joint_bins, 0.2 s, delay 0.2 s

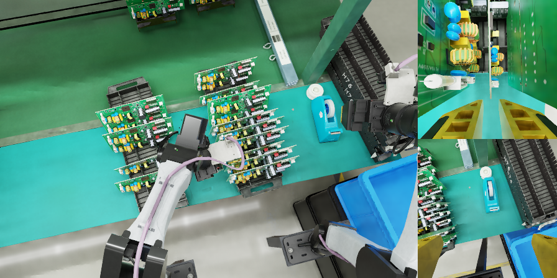R joints -26 76 98 -84 -6 -11, 251 -335 309, 46 -10 -88, -23 -97 0, 94. L joints -29 95 64 -40 23 54, 281 1 90, 7 -48 -87, -100 -7 -5, 15. Camera 80 71 939, 30 -7 -95, -23 -97 0

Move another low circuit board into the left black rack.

128 128 128 128 128 128 255 128 129 128 128 128 128 44
